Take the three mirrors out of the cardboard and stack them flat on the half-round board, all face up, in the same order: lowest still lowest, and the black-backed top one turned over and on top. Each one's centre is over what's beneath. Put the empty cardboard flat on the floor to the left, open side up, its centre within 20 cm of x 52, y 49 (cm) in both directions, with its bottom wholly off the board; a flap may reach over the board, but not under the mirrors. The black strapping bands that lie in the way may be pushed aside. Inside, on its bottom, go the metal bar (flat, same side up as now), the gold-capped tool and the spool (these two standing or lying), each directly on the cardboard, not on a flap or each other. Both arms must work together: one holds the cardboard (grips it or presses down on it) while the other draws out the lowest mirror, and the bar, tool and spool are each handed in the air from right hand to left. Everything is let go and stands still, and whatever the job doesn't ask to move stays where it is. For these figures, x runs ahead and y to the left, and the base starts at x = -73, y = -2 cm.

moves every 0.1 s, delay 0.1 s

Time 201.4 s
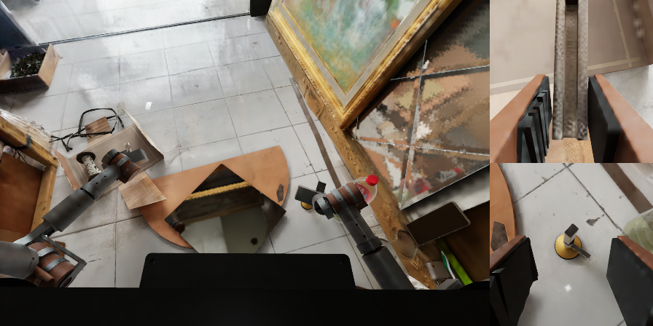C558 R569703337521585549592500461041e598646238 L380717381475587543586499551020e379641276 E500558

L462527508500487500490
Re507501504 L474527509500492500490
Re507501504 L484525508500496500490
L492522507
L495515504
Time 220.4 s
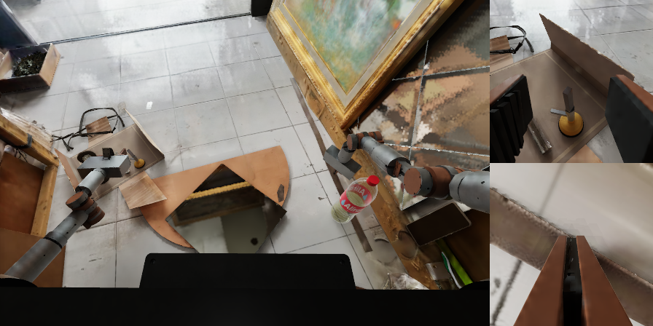C558 R608738381515598514566500425000e605620309 L376695384496544590600500504043e372644243 E500558

R500504500
R499504500
R499504500
R500504501
R500504500
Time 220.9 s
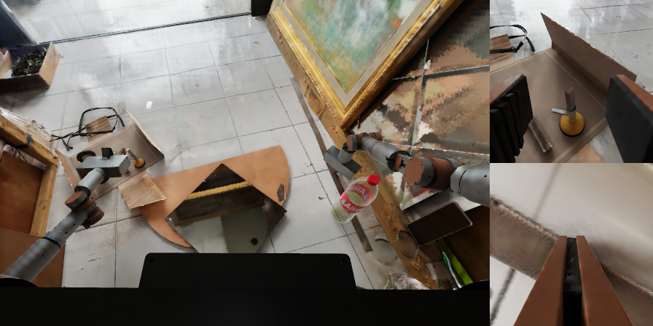C558 R609739382516598514566500425000e604616313 L376695384496545589600500504043e371643243 E500558

R500504501
R499504500
R499503500
R501502498
R503502497
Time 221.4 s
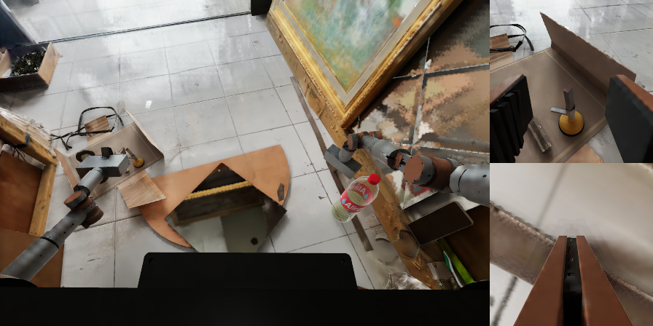C558 R608737382516598515567501426000e603615313 L374693381495545589600500505043e369642240 E500558

R502501498
R502501498
R503501498
R503501498
R503502497e501496502
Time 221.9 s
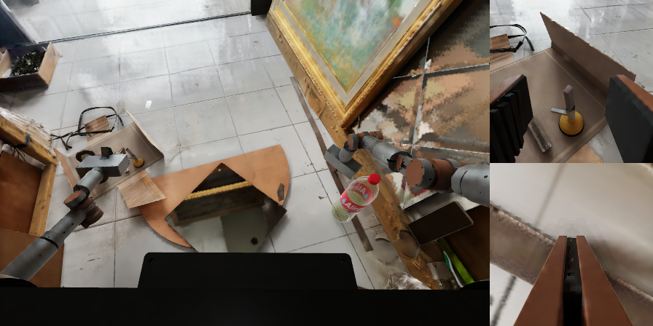C558 R608737382515598515567501425000e604616312 L374692381495545589600500505043e369642240 E500558

R502503498e499489509
R507507491e497492506
R510509488e500493505
R509500498e496501498
R519512481496501497500
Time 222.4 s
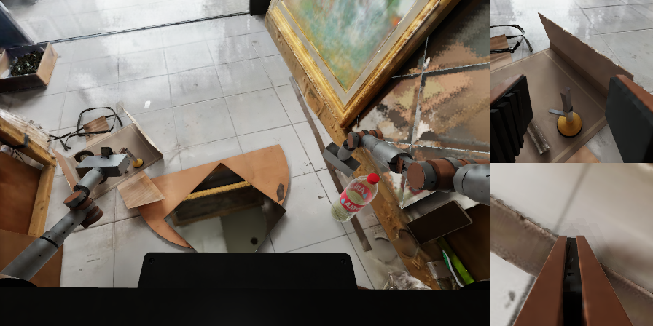C558 R605736384513598517567504426000e605617311 L374692381495545589600500505043e369642240 E500558

R509502497e494506493
R500500500500500500500 B500500500
R500500500500500500500
R509503494
R505501499
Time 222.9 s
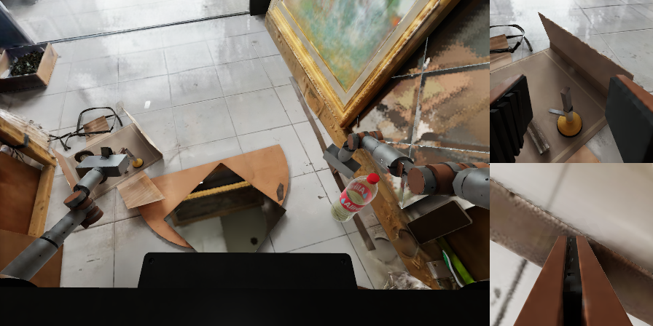C558 R607736382514598516567502426000e606618309 L374692381495545589600500505043e369642240 E500558

hold
hold
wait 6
R500503500
R500503500
R502505497e499497504
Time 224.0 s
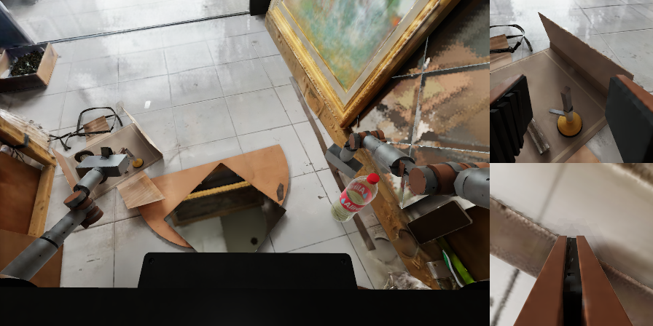C558 R608736383515598516567502426000e607618309 L374692381495545589600500505043e369642240 E500558

R500499499
R504506491
R502504496
R501502498
R501500498
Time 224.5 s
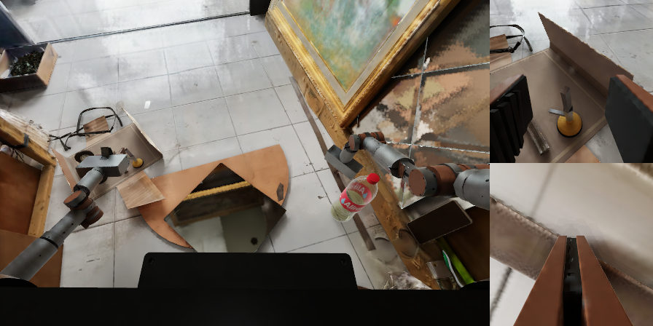C558 R608737382515598516567502426000e607619308 L374692381495545589600500505043e369642240 E500558

R502500497
R501501498
R501502498
R501501499
R502501498
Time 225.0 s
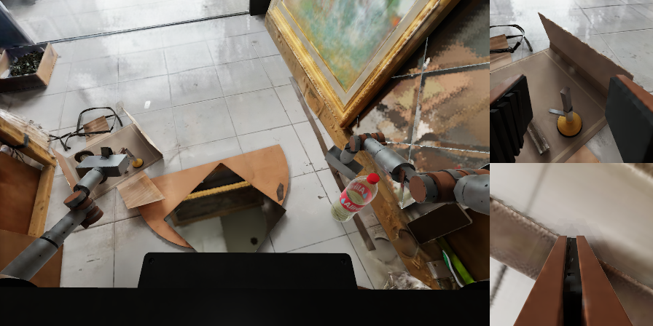C558 R608737381515598516567502426000e608622306 L374692381495545589600500505043e369642240 E500558

R502501498
R501502497
R501501498
R502501497
R501501497
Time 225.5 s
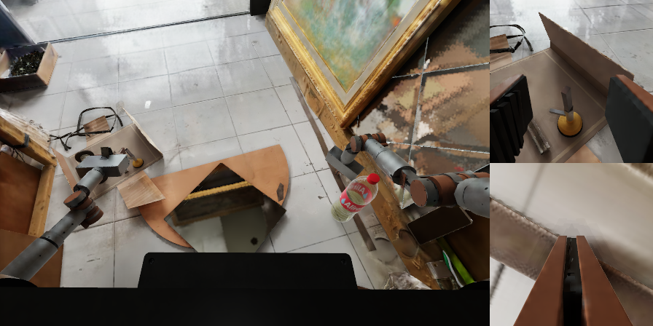C558 R609737380515598516567502426000e608623304 L374692381495545589600500505043e369642240 E500558

R501502498
R501502498
R501501498
hold
hold
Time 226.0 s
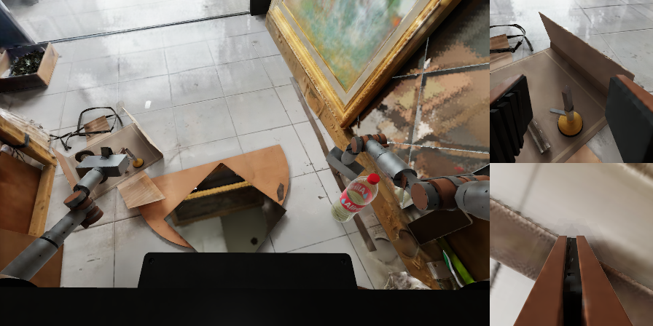C558 R609737380514598516567502426000e609624303 L374692381495545589600500505043e369642240 E500558

hold
hold
R500501499
R500500500
hold
R500500500
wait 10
R500503500
R500503500
R500501499
R505506493
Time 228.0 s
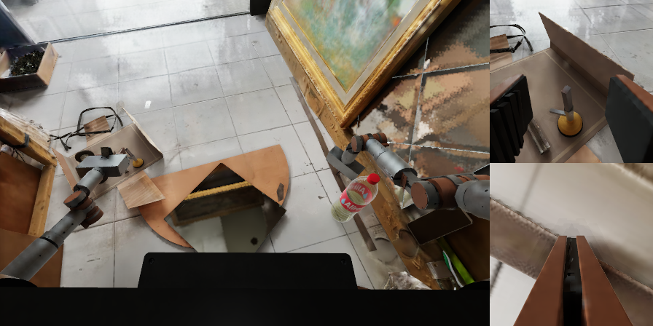C558 R609737380515598516567502426000e609624303 L374692381495545589600500505043e369642240 E500558

R502501498
R501501498
R501501498
R501502497
R500502497
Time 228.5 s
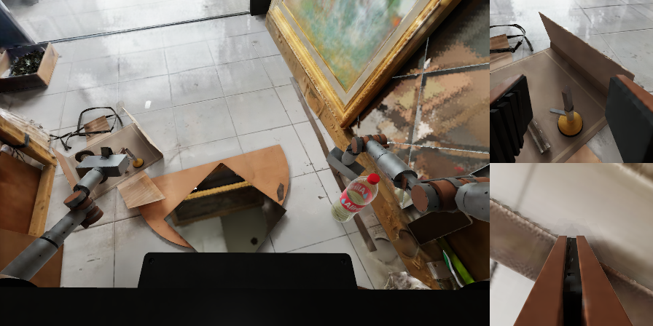C558 R610737379515598516567502426000e609625302 L374692381495545589600500505043e369642240 E500558

R500501497
R501502497
R501502497
R501500497
R501501497
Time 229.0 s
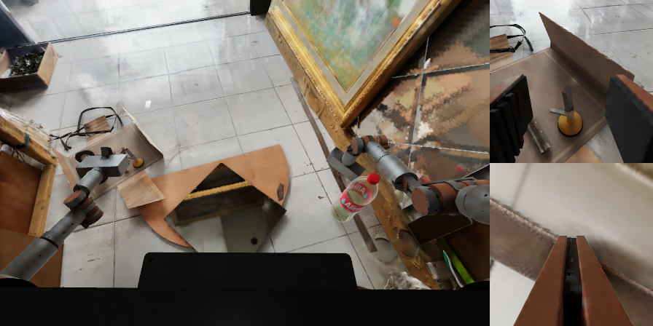C558 R610737378515598516567502426000e610626300 L374692381495545589600500505043e369642240 E500558

R500501498
hold
R501502499
hold
R500500500
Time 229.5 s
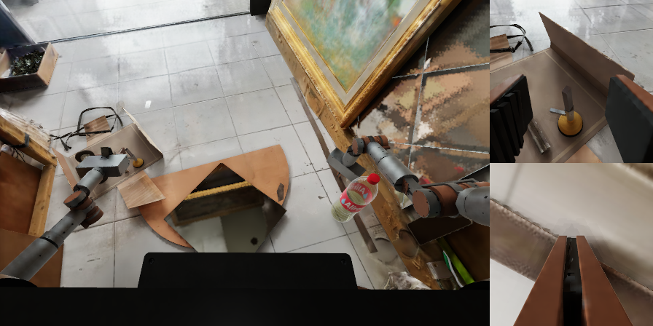C558 R610737378515598516567502426000e610627299 L374692381495545589600500505043e369642240 E500558

hold
R500500499
R500499499
hold
hold
hold
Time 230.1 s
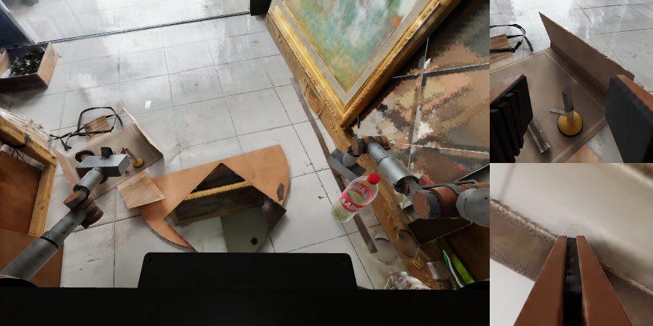C558 R610737377515598515567502426000e611628299 L374692381495545589600500505043e369642240 E500558

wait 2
R500498501
R500495501
R499487503
R498480504
R494470506
R490463507500498500500
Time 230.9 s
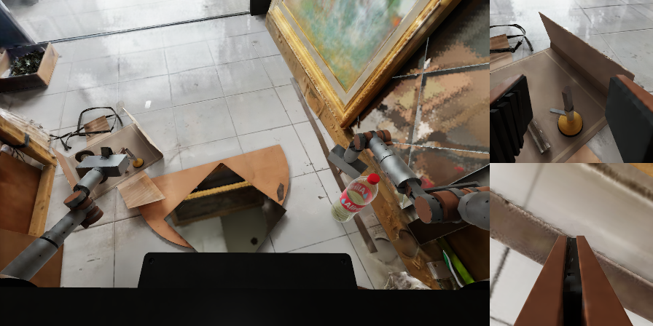C558 R609729378515598515567501426000e612629296 L374692381495545589600500505043e369642240 E500558

R482458506501493500515
R475454503501489500515
R468453498501485500525
R463452496501482500520
R464454495500482500525
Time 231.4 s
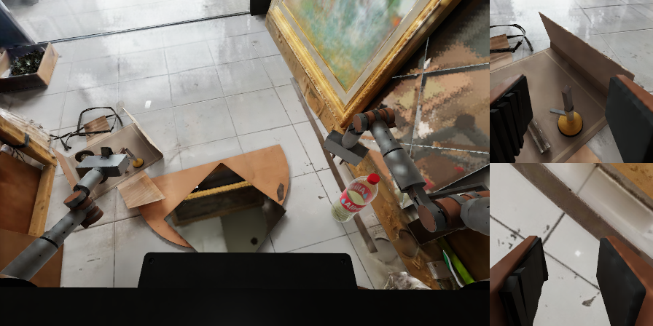C558 R596705379512598518580501440032e614631293 L374692381495545589600500505043e369642240 E500558

R465456496500483500520
R474467497501488500509
R483479499501492500505e493500501
R493491500500496500500
R498498500
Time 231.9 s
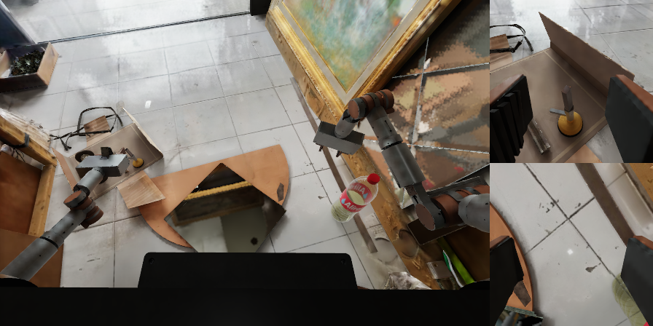C558 R583687376508598520592501461058e612630294 L374692381495545589600500505043e369642240 E500558

hold
hold
hold
hold
hold
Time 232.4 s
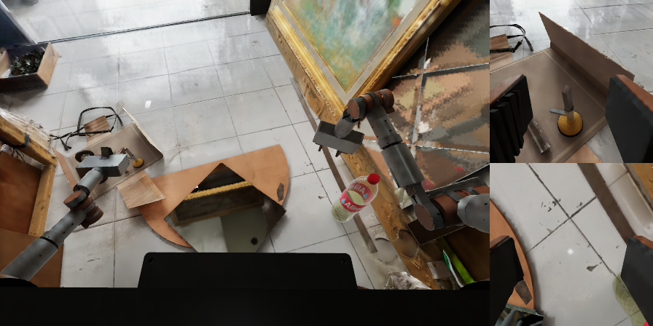C558 R583687376507598520592501461058e612631294 L374692381495545589600500505043e369642240 E500558

hold
hold
hold
hold
hold
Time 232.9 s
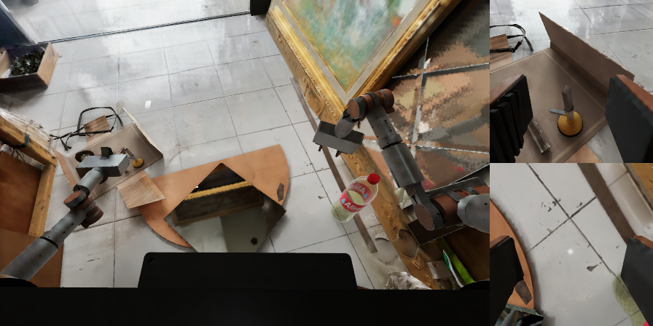C558 R583687376507598520592501461058e612631294 L374692381495545589600500505043e369642240 E500558

hold
hold
hold
hold
hold
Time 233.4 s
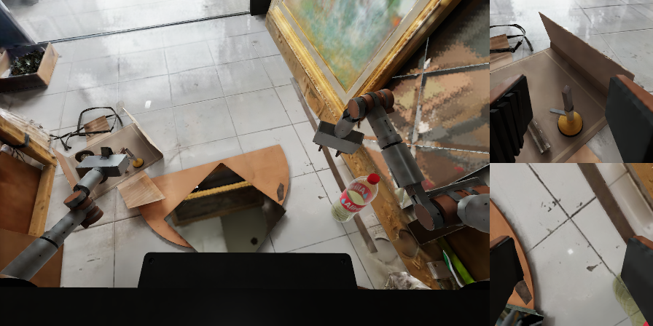C558 R583687376507598520592501461058e612631294 L374692381495545589600500505043e369642240 E500558

done
